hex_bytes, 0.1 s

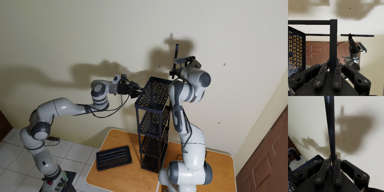R 192 662 1015, -26 39 88, 96 0 29, 16. L -10 774 934, 98 -1 -19, -1 -100 0, 28. Camera 1545, 0 66 75, 100 1 0

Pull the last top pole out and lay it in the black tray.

800800800800800800FFD800800800800800800FF3
